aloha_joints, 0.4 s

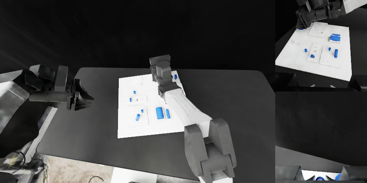R joints 19 147 118 11 2 2, 664 -19 66, 91 28 -31, 29 -96 -1, 19. L joints 16 108 100 -75 56 80, 389 243 177, 30 -78 -56, -93 -37 2, 31. Camera 188 -39 598, 53 17 -83, 13 -98 -12
[0.286, 1.885, 1.752, -1.313, 0.978, 1.399, 0.42, 0.339, 2.566, 2.062, 0.190, 0.040, 0.027, 0.25]

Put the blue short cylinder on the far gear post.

[0.286, 1.885, 1.752, -1.313, 0.978, 1.399, 0.43, 0.348, 2.608, 2.058, 0.211, 0.004, 0.002, 0.00]
